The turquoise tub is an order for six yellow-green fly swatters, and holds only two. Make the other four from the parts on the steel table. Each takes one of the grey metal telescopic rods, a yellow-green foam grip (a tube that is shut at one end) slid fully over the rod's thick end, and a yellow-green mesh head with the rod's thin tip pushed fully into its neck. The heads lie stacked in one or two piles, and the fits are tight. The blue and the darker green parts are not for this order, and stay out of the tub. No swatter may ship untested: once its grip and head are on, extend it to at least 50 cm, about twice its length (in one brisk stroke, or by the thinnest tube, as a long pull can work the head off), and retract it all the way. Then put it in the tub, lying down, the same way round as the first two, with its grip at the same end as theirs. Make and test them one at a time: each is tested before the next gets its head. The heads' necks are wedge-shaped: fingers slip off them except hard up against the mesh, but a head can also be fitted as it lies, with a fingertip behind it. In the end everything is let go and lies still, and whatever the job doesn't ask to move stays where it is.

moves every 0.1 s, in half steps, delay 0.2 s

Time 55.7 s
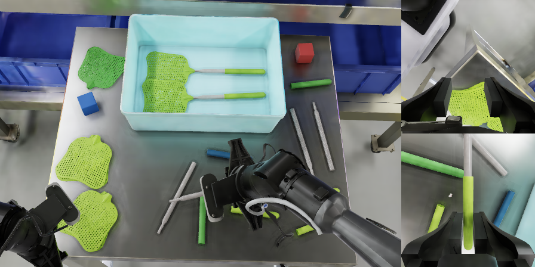C566 R521698310481595523523527406012 L438704282504600504435500576045

hold
hold
L506518506
L515536513
L517538515
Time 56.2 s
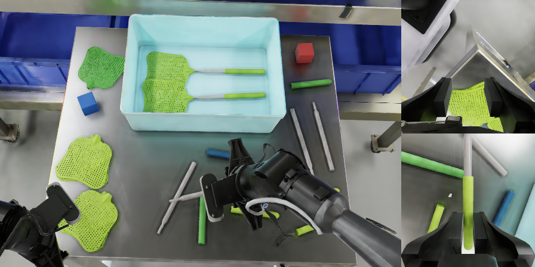C566 R521698310481595523523527406012 L438704282504600504435500576045

L515532515
L519518519
L526506522
L530500526
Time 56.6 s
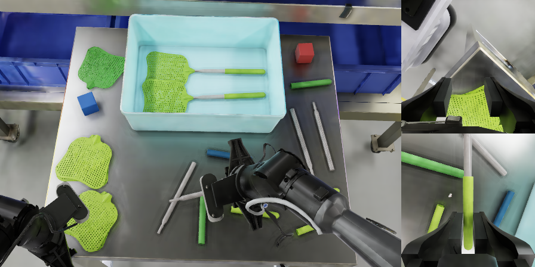C566 R521698310481595523523527406012 L440710284504600503435500576045

L530498530
L530500530
L532500530
L532500530
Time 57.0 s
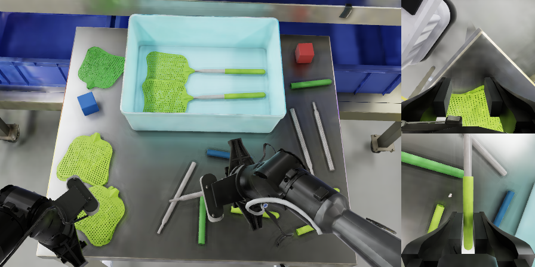C566 R521698310481595523523527406012 L444710288504600503435501576045

L532500530
L521502521
L513502513
L511486517506500498495
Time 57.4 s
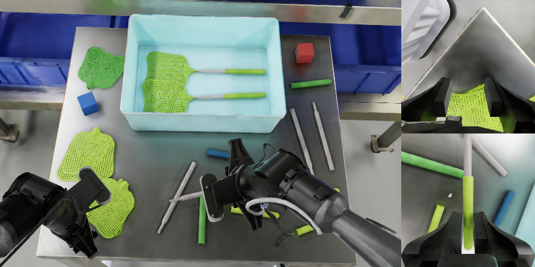C566 R521698310481595523523527406012 L449710292504600502434501576045

L514468527506502496495
L527466550510502493481
L537464568509502491484
L541470575509500489491
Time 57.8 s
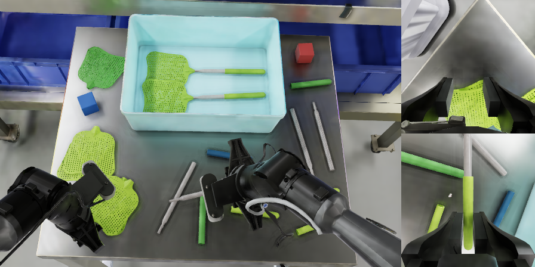C566 R521698310481595523523527406012 L451709295505600504434500575037

L530476554507500491500
L530474554509500491484
L532472556511500491485
L534470562513500491492
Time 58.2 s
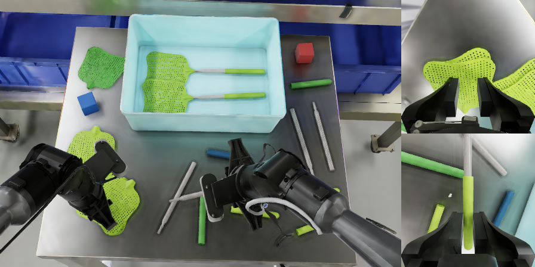C566 R521698310481595523523527406012 L457707305509599506435501576021

L530470556513500491500
L525470548511500491500
L523472543511500491492
L521474539512498493492
